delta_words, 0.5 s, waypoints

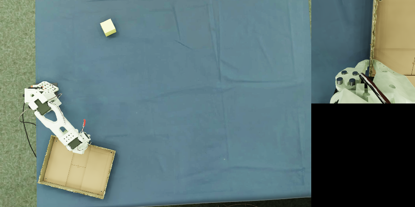R -212 1192 -30, 1 100 -2, -21 -1 -98, 5. Camera 1209, 3 100 8, 100 -3 0

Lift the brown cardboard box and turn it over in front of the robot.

R up 39 away 1 tipnear 5 cw 3 tipright 4 close 5
